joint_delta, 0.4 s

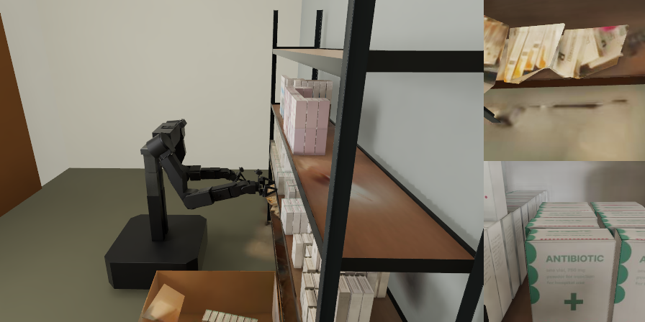R joints -32 11 -3 -74 -11 8 15, 774 -282 98, 100 5 2, 5 -100 -1, 94. L joints 5 -8 1 86 0 1 -35, 599 277 -138, 83 11 -55, 4 -99 -13, 99. Torso joints 180. Base. Camera 623 -1937 854, -2 94 -34, 100 2 0

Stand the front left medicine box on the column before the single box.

R480500505538500502483499 B500500500
